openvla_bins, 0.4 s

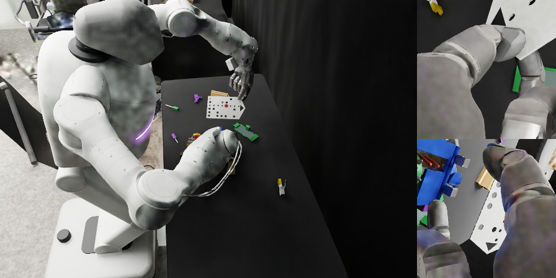R 31 7 1184, -48 6 87, -86 -23 -46, 47, tips -51 -67 200, -48 -124 200, -24 -78 97, -5 -82 91, 16 -87 80. L 138 -168 1342, -33 92 -19, 4 21 98, 0, tips -38 90 188, -39 96 188, -25 77 99, -5 79 94, 14 83 85. Camera 1058, 0 -69 -73

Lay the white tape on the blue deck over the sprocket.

128 128 128 128 128 128 136 128 128 128 128 128 128 128 128 128 128 128 128 128 128 128 126 144 118 113 126 128 0 128 128 128 128 128 128 128 128 128 128 128 128 128 128 128
